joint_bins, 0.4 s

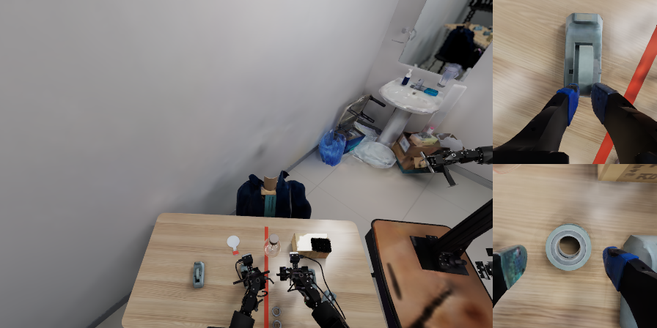R joints 25 22 -44 71 38 -24 -45, 365 -126 57, 50 4 -86, 8 -100 0, 65. L joints -10 8 18 90 16 39 79, 313 83 111, 40 17 -90, 36 -93 -1, 12. Camera -69 66 1278, 68 4 -73, 6 -100 -1

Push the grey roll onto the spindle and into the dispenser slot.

128 128 128 128 128 128 128 180 123 127 122 113 121 123 125 0
